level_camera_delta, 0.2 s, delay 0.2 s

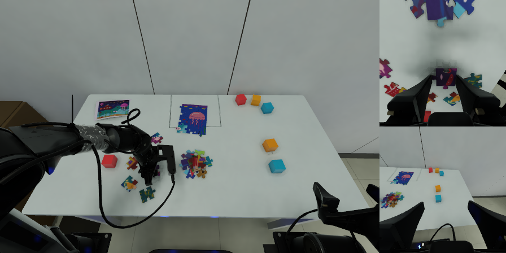R 334 366 99, 15 51 84, 99 -13 -10, 100. L -147 588 238, -1 100 0, 16 0 -99, 52. Camera 617, -1 80 60, 100 1 0

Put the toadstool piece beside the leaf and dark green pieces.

R500500500500500500500 L483507500500502498496
